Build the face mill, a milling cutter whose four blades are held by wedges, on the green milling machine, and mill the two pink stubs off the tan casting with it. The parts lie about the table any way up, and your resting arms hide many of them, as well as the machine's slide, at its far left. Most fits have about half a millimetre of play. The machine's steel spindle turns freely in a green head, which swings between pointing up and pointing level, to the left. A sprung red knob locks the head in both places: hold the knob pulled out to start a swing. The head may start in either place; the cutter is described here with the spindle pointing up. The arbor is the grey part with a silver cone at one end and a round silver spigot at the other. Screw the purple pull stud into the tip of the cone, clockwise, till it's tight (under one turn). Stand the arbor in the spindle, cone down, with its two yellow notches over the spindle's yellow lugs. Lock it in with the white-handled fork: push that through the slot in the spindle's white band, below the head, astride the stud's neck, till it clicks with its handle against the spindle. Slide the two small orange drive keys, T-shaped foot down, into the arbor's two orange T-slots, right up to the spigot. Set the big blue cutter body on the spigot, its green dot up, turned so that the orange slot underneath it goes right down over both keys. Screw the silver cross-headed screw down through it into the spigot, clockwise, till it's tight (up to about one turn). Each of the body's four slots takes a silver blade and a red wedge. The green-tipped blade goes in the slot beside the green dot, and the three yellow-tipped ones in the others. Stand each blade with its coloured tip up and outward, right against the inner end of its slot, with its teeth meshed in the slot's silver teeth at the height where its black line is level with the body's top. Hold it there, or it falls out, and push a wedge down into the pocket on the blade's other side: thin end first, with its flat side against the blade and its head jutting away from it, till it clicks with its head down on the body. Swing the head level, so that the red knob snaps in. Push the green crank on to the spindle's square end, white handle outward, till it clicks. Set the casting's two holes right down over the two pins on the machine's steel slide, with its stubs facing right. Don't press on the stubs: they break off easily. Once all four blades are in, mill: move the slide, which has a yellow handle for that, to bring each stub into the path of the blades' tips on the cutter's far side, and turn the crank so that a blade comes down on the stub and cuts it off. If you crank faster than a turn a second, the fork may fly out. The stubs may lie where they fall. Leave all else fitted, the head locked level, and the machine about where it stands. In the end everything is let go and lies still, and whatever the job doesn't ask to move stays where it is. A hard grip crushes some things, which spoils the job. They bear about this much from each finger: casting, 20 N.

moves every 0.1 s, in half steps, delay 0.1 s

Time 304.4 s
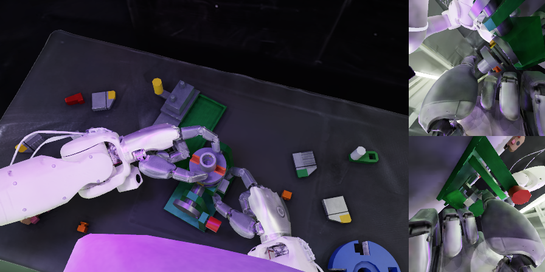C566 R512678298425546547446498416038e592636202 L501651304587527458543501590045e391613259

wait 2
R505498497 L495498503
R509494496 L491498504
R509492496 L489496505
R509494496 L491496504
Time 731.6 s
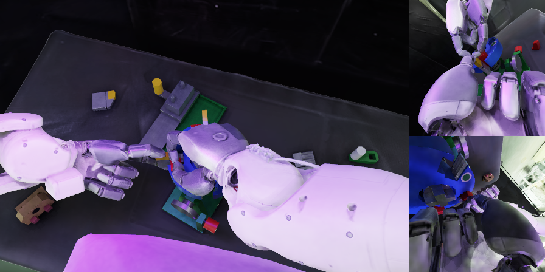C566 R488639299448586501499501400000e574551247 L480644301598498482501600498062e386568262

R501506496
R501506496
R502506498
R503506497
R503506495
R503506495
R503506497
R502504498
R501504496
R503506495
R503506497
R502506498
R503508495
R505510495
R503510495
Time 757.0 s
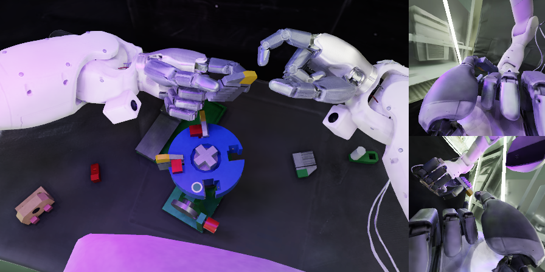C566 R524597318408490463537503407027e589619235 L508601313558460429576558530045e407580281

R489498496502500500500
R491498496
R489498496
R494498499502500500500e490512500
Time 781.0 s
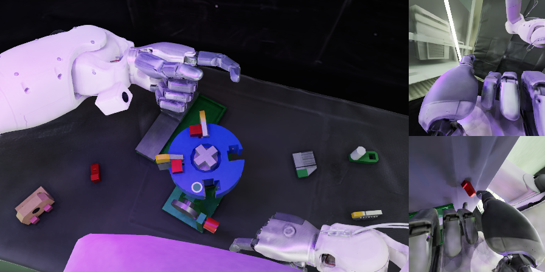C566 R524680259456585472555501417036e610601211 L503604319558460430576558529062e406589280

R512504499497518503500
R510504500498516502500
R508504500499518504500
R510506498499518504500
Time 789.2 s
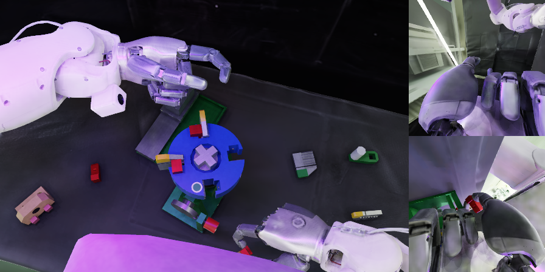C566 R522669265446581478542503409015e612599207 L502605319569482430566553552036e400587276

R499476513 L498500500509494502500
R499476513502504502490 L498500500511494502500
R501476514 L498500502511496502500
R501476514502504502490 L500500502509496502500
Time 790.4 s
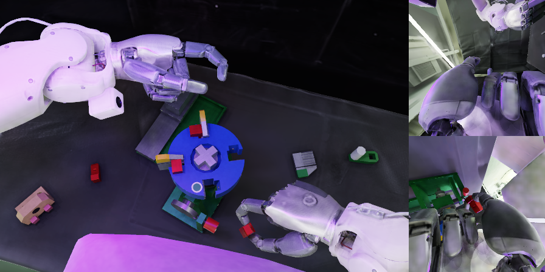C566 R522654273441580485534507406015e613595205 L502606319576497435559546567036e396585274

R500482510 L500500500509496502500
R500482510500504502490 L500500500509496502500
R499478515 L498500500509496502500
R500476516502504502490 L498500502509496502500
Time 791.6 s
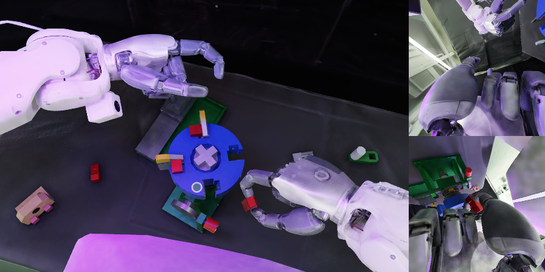C566 R522640282438578492525511404015e613592206 L501606319582511444550536579036e392584271

R500478518502506502490 L498500500511496502500
R500478518502506502490 L500500500509496502500
R500478518502504502490 L500500500509496502500
R500480518502504502490 L498500500509496502500
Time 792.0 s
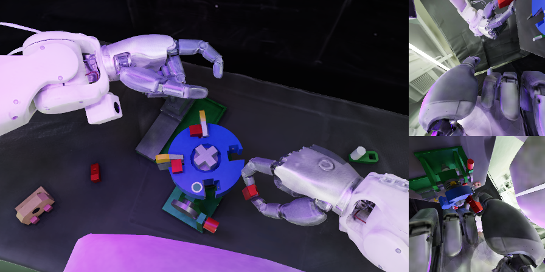C566 R522636286437578496521513403015e613592207 L501607319583516447547532583036e391583270

R499484515500504502490 L498500500509496502500
R499484515500506502490 L498500502509496502500
R500482520502506502490 L498502502509496502500
R499482523502506502490 L500502500509496502500
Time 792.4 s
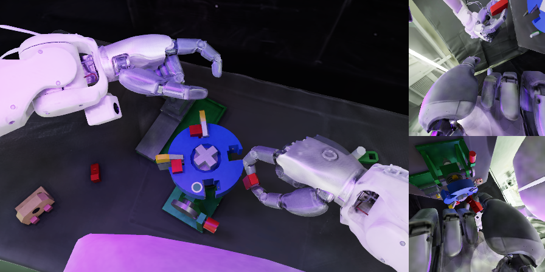C566 R522632289436577499518514403015e612591208 L501607319585520450544528586036e390583269

R499484523502506502490 L500500500509496502500
R499482523502506502490 L498500500509494502500
R499482521502508502490 L498500500509494504500
R499482521503506503490e497508507 L498500500511496504500
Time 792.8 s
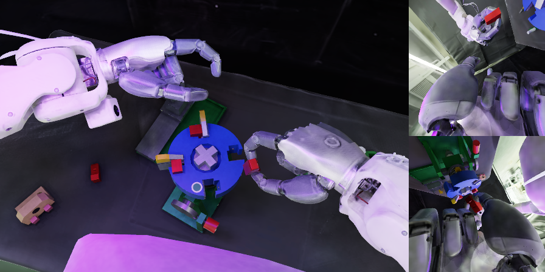C566 R522629294435576503514515402015e612591210 L501607319586523454541524588036e389583268

R500486516503504503490e497508505 L500500500509498502500
R500492518502506502490 L500500500506496501500
R499488525502508502490 L498500500509496502500
R499486525502506502490 L498500500511496502500
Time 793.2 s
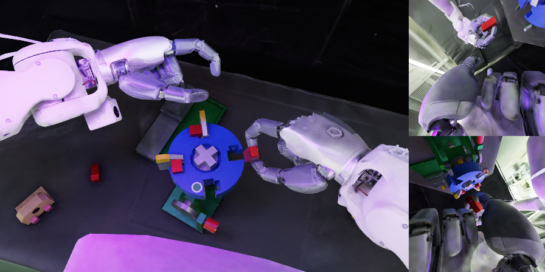C566 R522626299434575508508517402015e611592212 L501607319587528458538519591036e388583267

R499486525502506502490 L500500500511496502500
R499486525503508503490 L498500500509496502500
R499486525503508503490 L498500500509494502500
R499488525502508502490 L498500500509494502500
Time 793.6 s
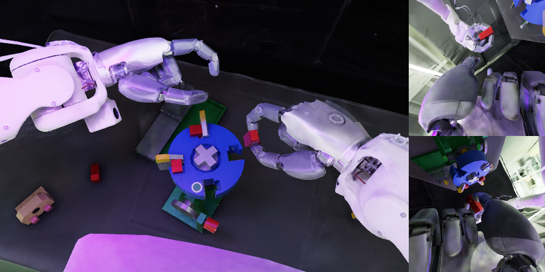C566 R522623304433574513502519402015e611592215 L501608319587532463534514593036e387582266

R498490519502506502490 L498500500507496503500
R499490521502506502490 L500500500509498502500
R499488525503506503490 L500500500511496502500
R499488525503506503490 L500498500509496502500
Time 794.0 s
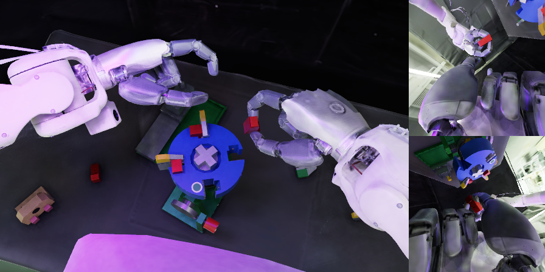C566 R521620309433572517497521402015e610592217 L500608319588535468531509595036e386582265

R499490523502506502490 L498500502509496502500
R498490519502506502490 L498500500509496502500
R500490518502506502490 L500500500506496501500
R500492516500506502490 L500498500506498501500
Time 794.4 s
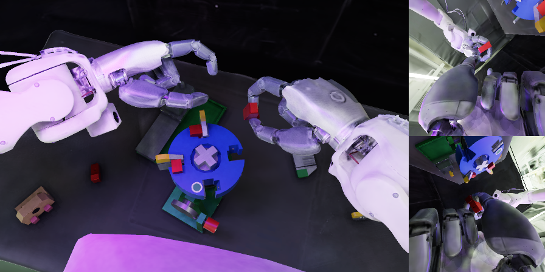C566 R521619313433571521493522403015e609592219 L500608319588538472529505596036e386582264

R499494515 L498500500507498503500
R499494515502504502490 L498500500506498501500
R499494513 L500498500504498501500
R500494510502502502490
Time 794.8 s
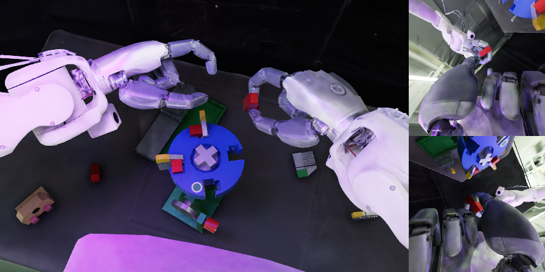C566 R521617316433570524489523403015e608592221 L500608319588540475527502596036e385582264

R499496504 L500500500517492504500
L498504500530484508500
L502504502519490504500
L506502501508498500500
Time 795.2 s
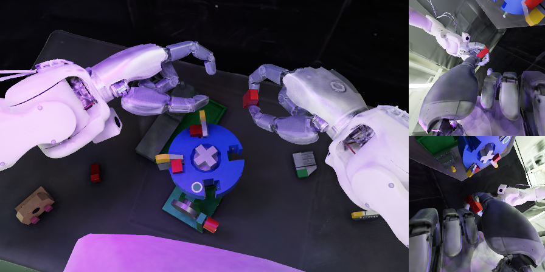C566 R521617317433570525488524404015e608592222 L500609319588545485521491597036e384582263

L506502499504498501500
L506502499504498501500
L506502499506498501500
L506504499
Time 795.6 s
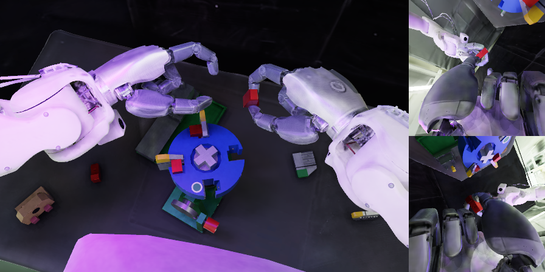C566 R521617317433570525488524404015e608592222 L501610319588546489519487597036e385582264

L508502498504498501500
L506502499506498501500
L506502499506498501500
L508502498
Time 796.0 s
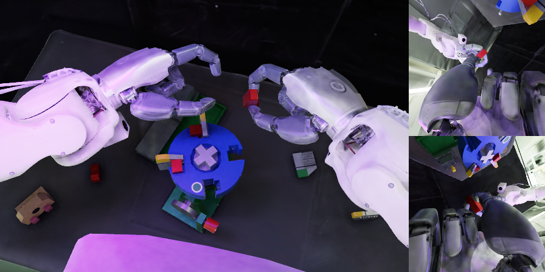C566 R521616317433569525488524404015e608592222 L502611319588547492517484597036e386582264

L508502498504498501500
L506502499
L504500499504500501500
hold
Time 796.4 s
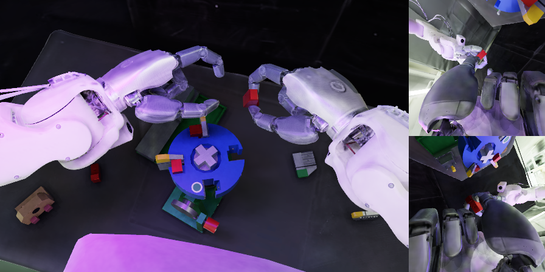C566 R521616317433569525488524404015e608592222 L504612319587548494516483597036e387582265

hold
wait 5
L507496496503494514500
L513494495504488526500
L517492492505488530500
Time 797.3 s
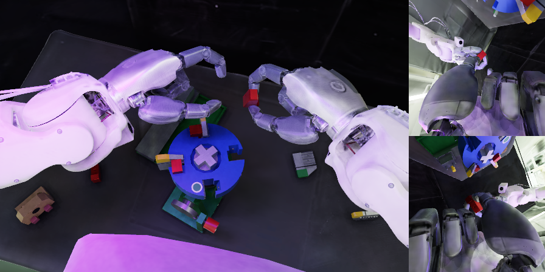C566 R521616317433569525488524404015e608592222 L505611319584555498514481597036e387581266

L517490492505488530500
L517490492505488530500
L517492492505488532500
L517490492505490530500
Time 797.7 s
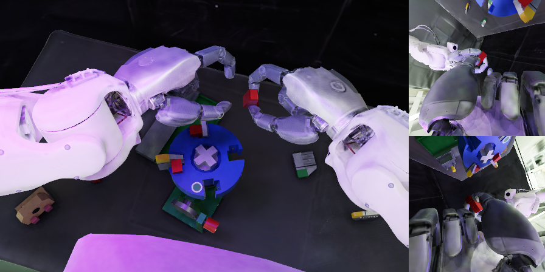C566 R521616317433569525488524404015e608592222 L508609317568573508509481598036e392573269

L517490492505490530500
L508484500506492517500e571352486
L508486500508494517500e569388476
L513492495505492523500
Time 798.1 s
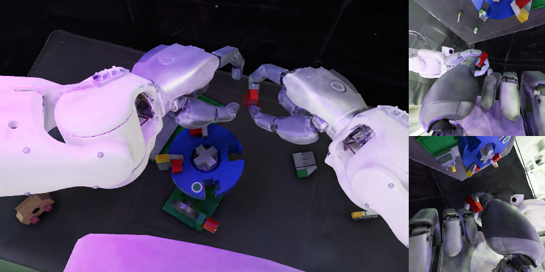C566 R521616317433569525488524404015e608592222 L511608316554583514505480598036e405549270

L511492495504494520500
L509494496504494518500
L509496496502492520500e577432460
L511494495504494518500
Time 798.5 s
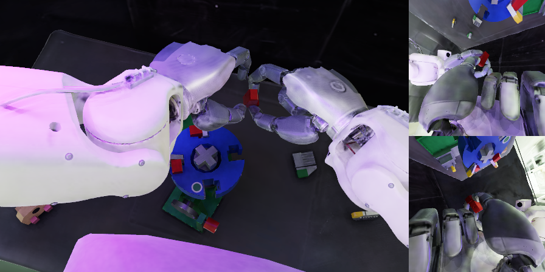C566 R521616317433569525488524404015e608592222 L513606315540590518503479598036e420532264

L507496496503496512500
L504502499501498506500e534478480
L502506502e529482483
L502506502
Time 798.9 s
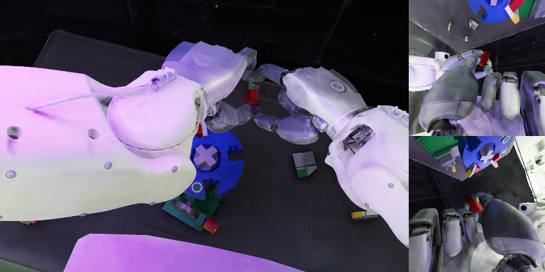C566 R521616317433569525488524404015e608592222 L515606314533592521501477597036e430525259

L502506502
L504508501
L504508501e526488486
L502506502e529486483
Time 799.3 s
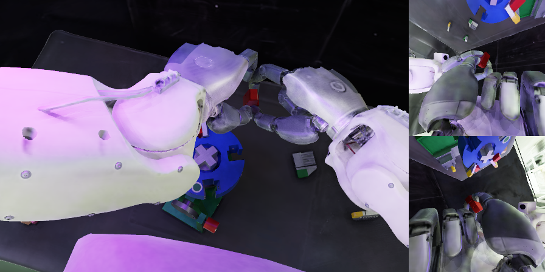C566 R521616317433569525488524404015e608592222 L515607315533592521502477597036e432525259

L502504502
L502504502
L502506500
L502508500e519494492
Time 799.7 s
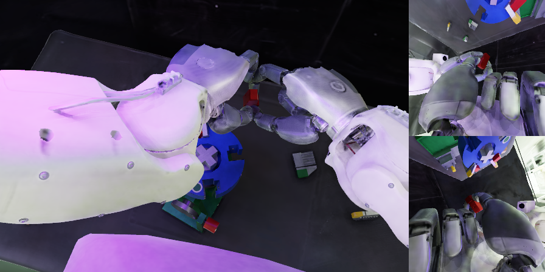C566 R521616317433569525488524404015e608592222 L516608315533592521502477597036e436523257

L502508502e523492491
L502504502
L502502500500500500463
L502500500498500500463
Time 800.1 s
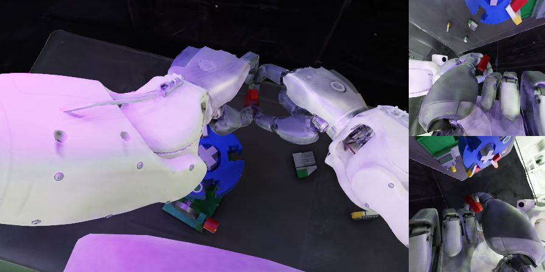C566 R521617317433570525488524404015e608592222 L516610315533592521501477597022e439522256

L500500500498500500495
hold
hold
hold
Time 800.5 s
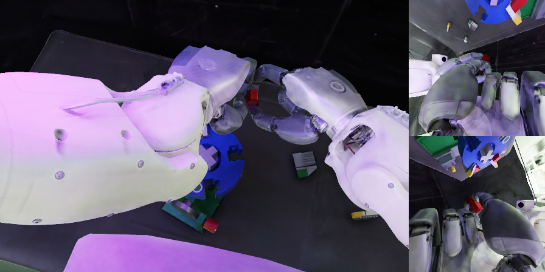C566 R521617317433569525488524404015e608592222 L516610315533592521501478597000e439522256

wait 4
L500500500500500500540
L500500500500500500540
L500500500500500500522
hold
hold
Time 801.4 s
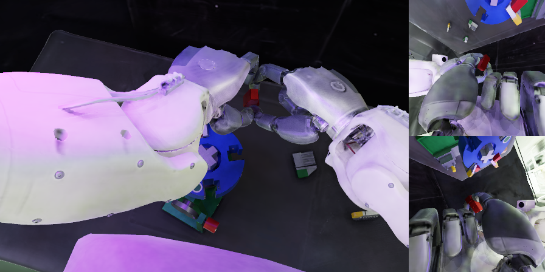C566 R521617317433570526488524404015e608592222 L516610315533592521502478597037e438522255

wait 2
L490468492
L478436484
L486456491
L496490499
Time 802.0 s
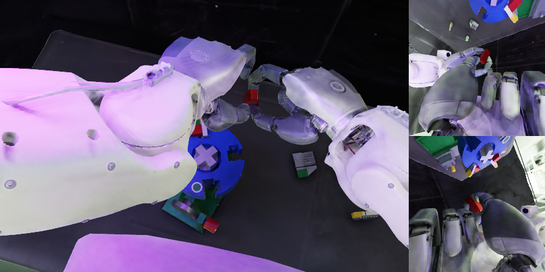C566 R521616317433569525488524404015e608592222 L514602313533592520502478597037e433520252

hold
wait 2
L499506504498506498500
L498512509496512499500
L498514511496512499500
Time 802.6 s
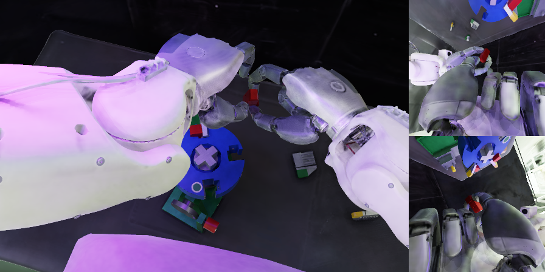C566 R521616317433569525488524404015e608592222 L513603314534592519505479598037e431521253

L499510506498506498500
L499508504498504498500
L499510506496508499500
L499510506496508499500e478518521
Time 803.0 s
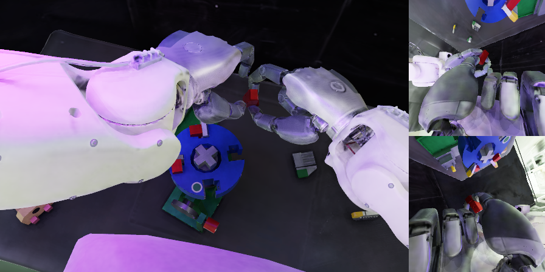C566 R521616317433569525488524404015e608592222 L513605316536592514510481598037e429523255

L499508506498508498500e476520522
L499508504498506498500
L500508502
L502508502
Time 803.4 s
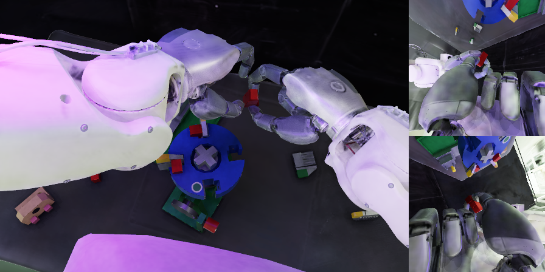C566 R521616317433569525488524404015e608592222 L513606317537592511515483597037e426526259

L504506501
L504506499e492512512
L502506500e490512512
L500508502
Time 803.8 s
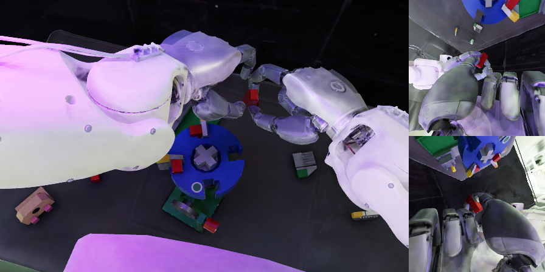C566 R521616317433569525488524404015e608592222 L514608317537592511515483597037e426527261

L502506502
L502506502
L502506502
L502506500
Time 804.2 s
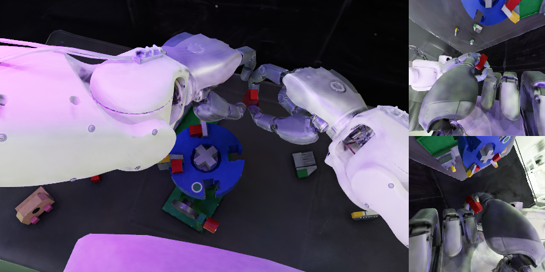C566 R521616317433569525488524404015e608592222 L514609317537592511515483597037e426528262

L502506500
L502506502
L502504502
L502502500500500500461
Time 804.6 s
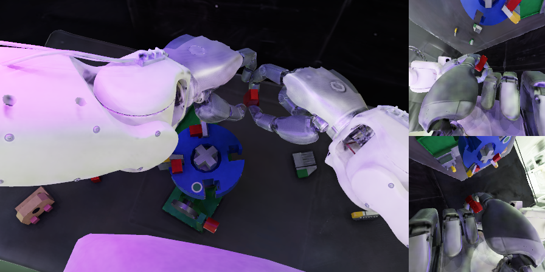C566 R521617317433570525488524404015e608592222 L515610317537592511515483597037e427528262

L500502500500500500461
L500500500500500500492
hold
hold
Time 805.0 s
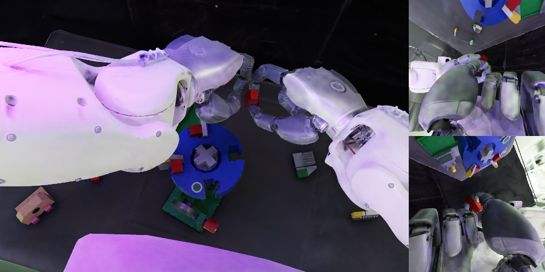C566 R521617317433570525488524404015e608592222 L515610317537592511515483597000e427528263

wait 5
L500500500500500500540
L500500500500500500540
L500500500500500500522
hold
hold
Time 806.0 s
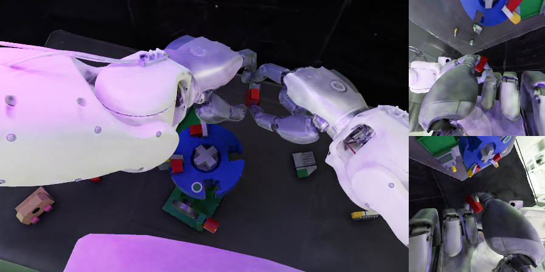C566 R521617318433570526488524404015e608592222 L515611317537592510515483597037e426528262

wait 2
L487468497
L474436492
L485456497
L498488500
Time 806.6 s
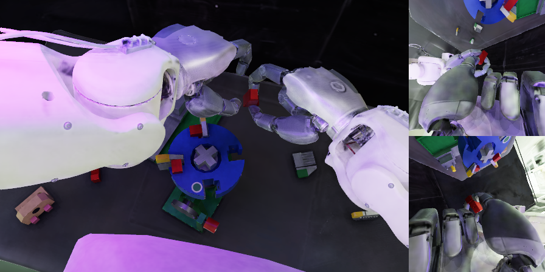C566 R521616317433569526488524404015e608592222 L512603316537592511515483597038e422526258

hold
hold
R506500499 L498512498496502499500
R509500496 L497524497492504500500
R511500493 L497528497490506500500
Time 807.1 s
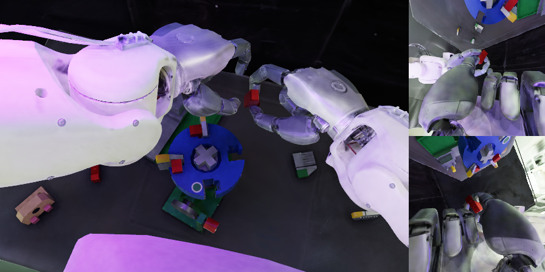C566 R521617317433569525488524404015e608592222 L511604316538592509516484597038e421526258

R511500493500498502490 L497528497490506500500e483526524
R511500493 L497526497492506500500e479530527
R509500496 L498524498492504500500
R503500497 L497526497490504500461
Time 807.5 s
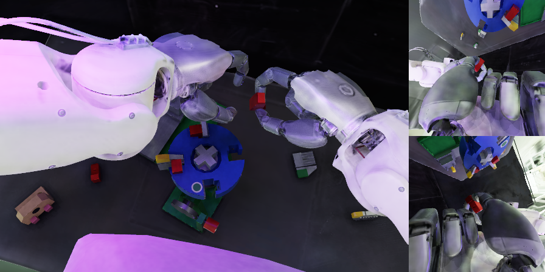C566 R524616316432569525489524404015e609592219 L511610315537593500520492598038e419531263

L497528497490506500461
L497528497492506500493
L497528497492506500500e486528521
L497526497490506500500e484530522
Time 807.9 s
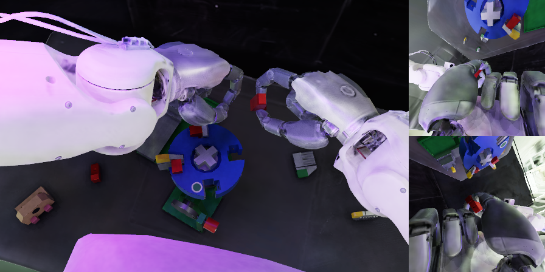C566 R524616315432569525489524404015e609592219 L510616315537592492525498597000e419534266

L496526499490504500500
L497526497492504500500
L497528497492506500500
L497528497492506500500
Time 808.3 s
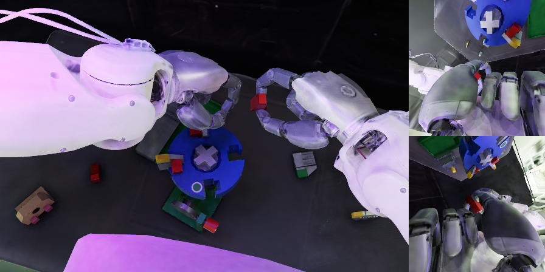C566 R524616315432569525489524404015e609592219 L510621314537592484528505596000e417539270

L497528497492504500500
L497526497492506500500
L497524497492506500500
L500518498494504501500
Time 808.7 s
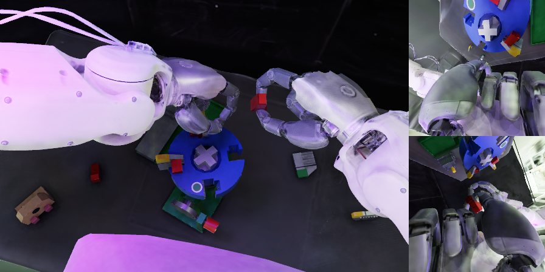C566 R524616315432569525489524404015e609592219 L509626314536590478532510594000e418542272

L500516498
L500518498496502501500
L500518498
L500516498498502498500
